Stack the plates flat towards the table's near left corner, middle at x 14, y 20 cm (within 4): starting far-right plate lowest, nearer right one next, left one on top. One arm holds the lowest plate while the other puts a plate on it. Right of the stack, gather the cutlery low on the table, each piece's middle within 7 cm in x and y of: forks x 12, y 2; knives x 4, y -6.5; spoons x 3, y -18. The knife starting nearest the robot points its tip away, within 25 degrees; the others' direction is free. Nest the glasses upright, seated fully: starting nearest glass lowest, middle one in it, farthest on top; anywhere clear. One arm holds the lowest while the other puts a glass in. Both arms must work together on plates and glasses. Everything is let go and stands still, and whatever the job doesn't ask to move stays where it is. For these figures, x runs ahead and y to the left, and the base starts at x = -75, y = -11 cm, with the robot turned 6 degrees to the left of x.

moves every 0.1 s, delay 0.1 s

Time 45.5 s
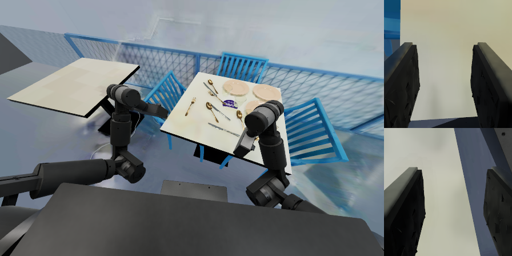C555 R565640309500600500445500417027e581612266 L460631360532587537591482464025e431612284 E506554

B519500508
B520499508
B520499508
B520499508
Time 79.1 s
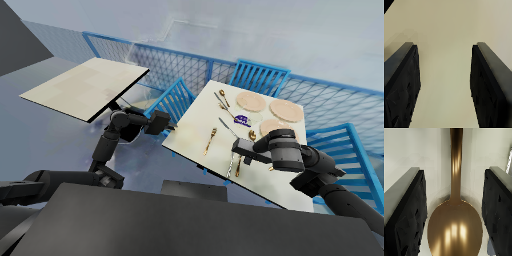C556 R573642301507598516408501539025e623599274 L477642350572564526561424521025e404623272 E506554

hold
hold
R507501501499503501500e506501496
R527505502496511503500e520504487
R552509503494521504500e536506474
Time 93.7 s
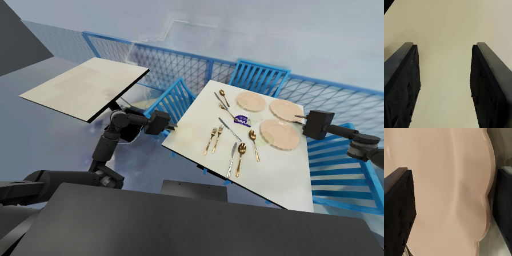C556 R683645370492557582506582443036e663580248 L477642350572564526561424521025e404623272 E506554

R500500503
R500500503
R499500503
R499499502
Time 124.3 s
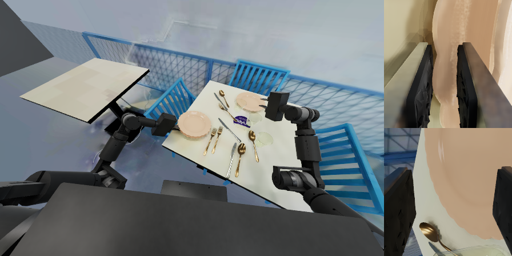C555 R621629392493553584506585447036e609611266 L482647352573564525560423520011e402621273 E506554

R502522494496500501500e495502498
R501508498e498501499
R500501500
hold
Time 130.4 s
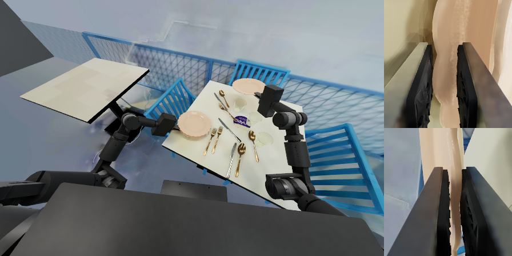C555 R602611395490531594510595470004e603615261 L482647352573564525560423520011e402621273 E506554

R438501477501492495497e509506484
R427507470501490496497e509506483
R419514463500487497497e508506482
R415520454498486499497e507505482
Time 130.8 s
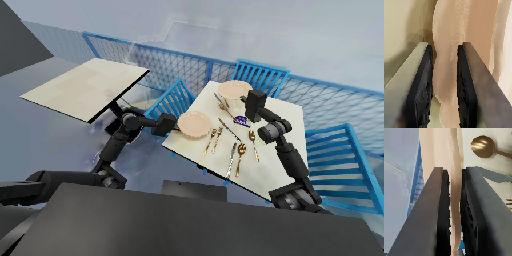C555 R574612384479530593519594473004e606618254 L482647352573564525560423520011e402621273 E506554

R415524447497486501497e507505482
R419528441496485503497e506505482
R426527438495486504497e505504483
R437524440494488504497e503503486
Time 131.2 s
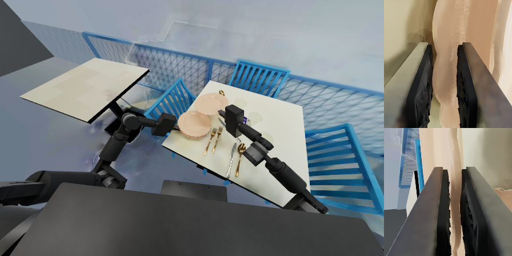C555 R543620365462533586522594474004e609620247 L482647352573564525560423520011e402621273 E506554

R450520447495490503497e502502489
R464515459495492502497e502502491
R479509476497495501497e500501495
R492503491e500500498
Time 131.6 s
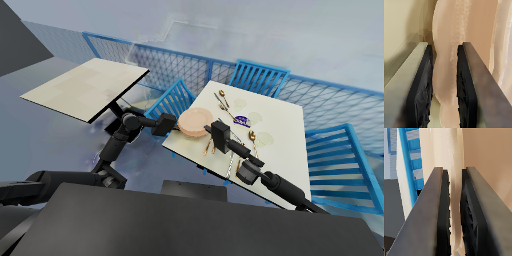C555 R519630342447538576522593469004e610621242 L482647352573564525560423520011e402621273 E506554

hold
hold
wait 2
R500502500498500498506
R500505500495500497500
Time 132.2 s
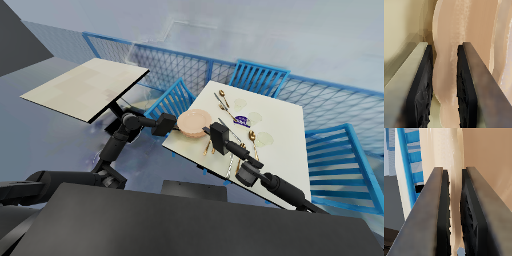C555 R518630340446539575522592468004e610621242 L482647352573564525560423520011e402621273 E506554

R500505500495500497500
R500505500495500496500
R501505500496500496500
R500504500496500497500
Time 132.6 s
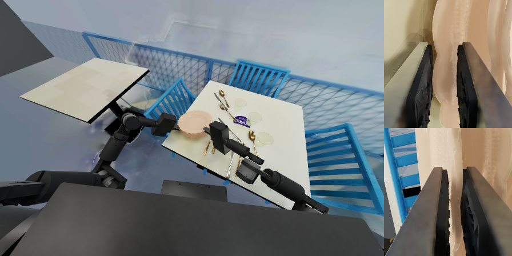C555 R519632341449546573526589462005e610620246 L482647352573564525560423520011e402621273 E506554

R500503500497500498500
R500502500498499498500
R500503500497499497506
R500504500497500497500
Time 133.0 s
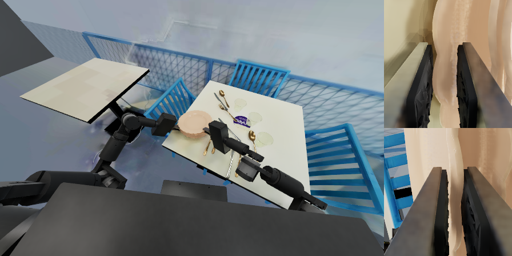C555 R519633341450551570528586458006e609619249 L482647352573564525560423520011e402621273 E506554

R500503500498500498500
R501503500498500498500
R501504499497500497500
R500504499497499497500
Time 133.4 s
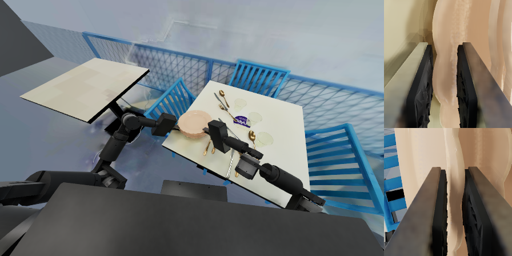C555 R519634341452554569530584455006e608617252 L482647352573564525560423520011e402621273 E506554

R500504500497499497506
R500504500497500497500
R500503499498500497500
R500503499498499498500
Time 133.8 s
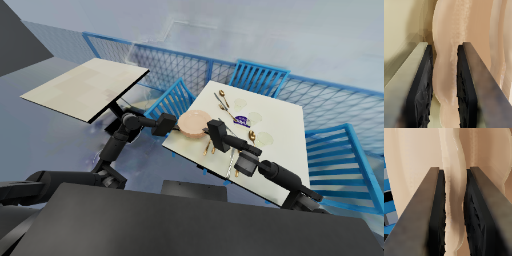C555 R519636341454559566533581451008e607616255 L482647352573564525560423520011e402621273 E506554

R500502500498499498506
hold
hold
hold
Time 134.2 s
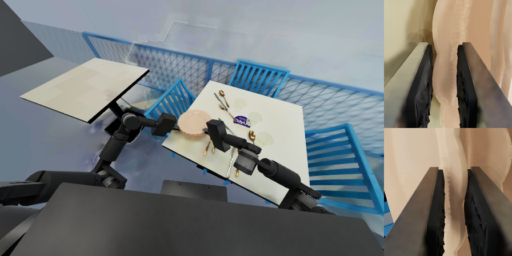C555 R519636341454561565534579450008e606615257 L482647352573564525560423520011e402621273 E506554

hold
R500500499501500500528
R500500499500500500528
R501500500499500500511
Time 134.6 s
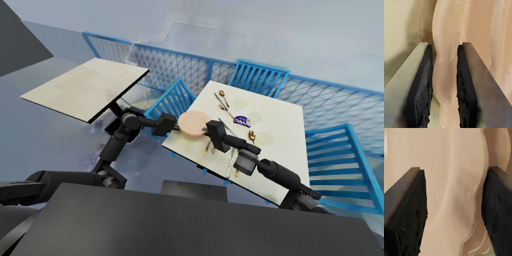C555 R519637340454562564536579450031e606616256 L482647352573564525560423520011e402621273 E506554

hold
hold
hold
R503498495
R507497490
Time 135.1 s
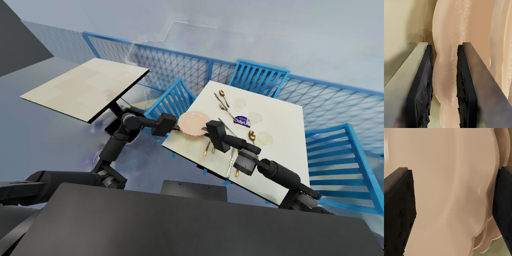C555 R519637340454562564536579450036e607616256 L482647352573564525560423520011e402621273 E506554

R509498489
R508498491
R505485493
R503470495
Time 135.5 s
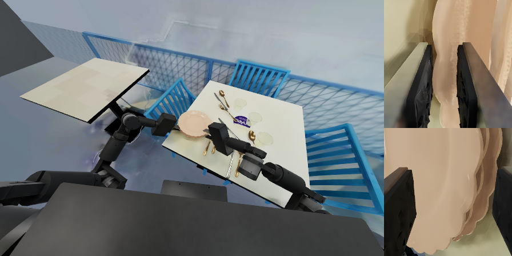C555 R521636336454562564536578450036e609616254 L482647352573564525560423520011e402621273 E506554

R503465497
R503465497
R501479498e494497506
R500494499e496501499
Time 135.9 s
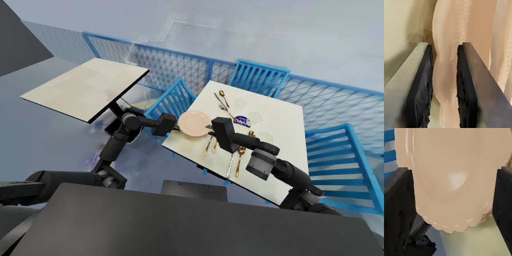C555 R523623334454562564536579450036e608614259 L482647352573564525560423520011e402621273 E506554

hold
hold
hold
L495498498500500500514
L489496496
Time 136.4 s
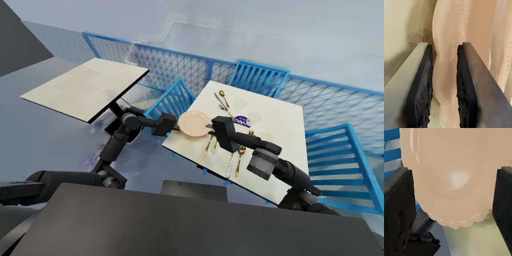C555 R523622334454562564536579450036e607614259 L481647351573564525561423520014e402621273 E506554

L487495496500500499495
L487496496500500500488
L489496496500500500495
L492473497
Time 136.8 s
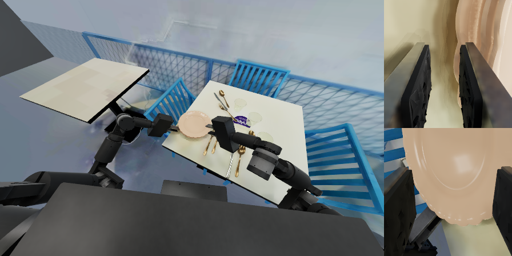C555 R523622334454562564536579450036e607614259 L476646350572564525561423520013e399621272 E506554

L494451498
L496441500
L496442500
L498466500
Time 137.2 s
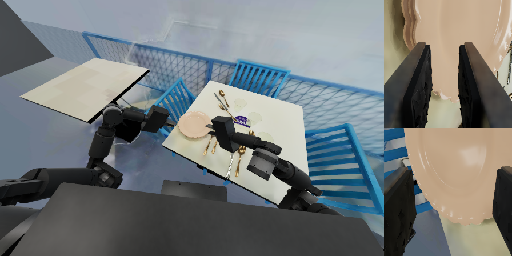C555 R523622334454562564536579450036e607614259 L474628348573565524561424521012e398618278 E506554

L499490500
hold
hold
hold
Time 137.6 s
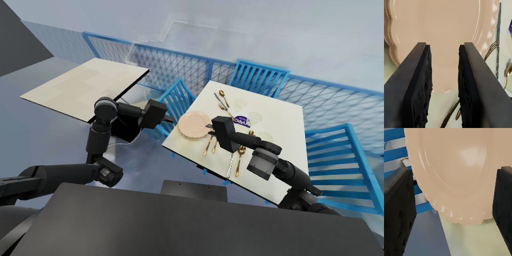C555 R523622334454562564536579450036e607614259 L473622349573564525561423520012e398616282 E506554

B500501494
B501502489
B501502483
B501502481
B501502480
B502502479
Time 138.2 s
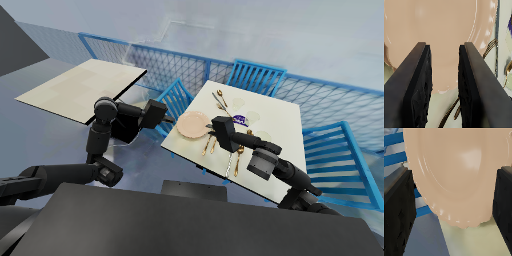C555 R523622334454562564536579450036e607614259 L474622349573564524561423520012e398616283 E506554

B502503479
B502503479
B502503479
B502502479
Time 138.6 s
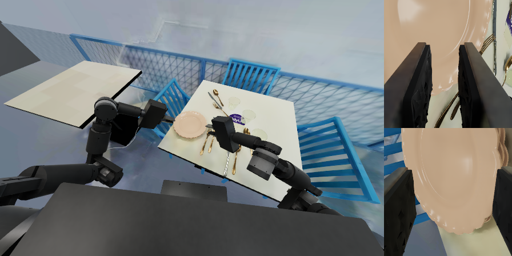C555 R523622334454562564536579450036e607614259 L474622349573564524561423520012e398616283 E506554

B502502479
B502502479
B502503479
B502503479
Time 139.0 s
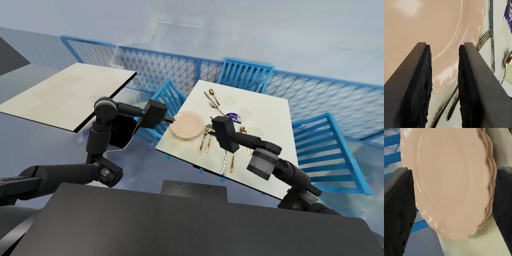C555 R523622334454562564536579450036e607614259 L474622349573564524561423520012e398616283 E506554

B502503479
B502502479
B502502479
B502502479
